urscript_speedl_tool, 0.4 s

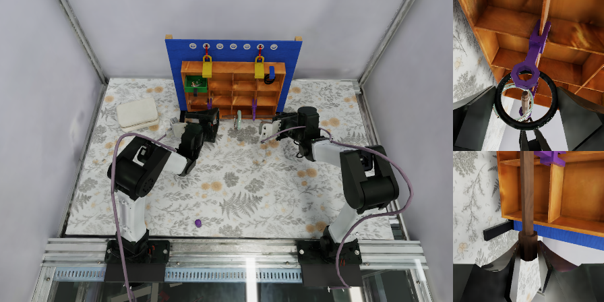R 206 866 640, -49 46 74, 0 -85 52, 21. L -43 865 635, 20 23 95, -2 -97 24, 76. Camera 981, 0 87 50, 100 0 0

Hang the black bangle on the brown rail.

speedl(in_tool([0.000, 0.000, 0.000, 0.00, 0.00, 0.00]), a=5) # right
rq_move(231) # right
speedl(in_tool([-0.016, 0.002, 0.006, 0.00, 0.00, 0.00]), a=5) # left
rq_move(76) # left
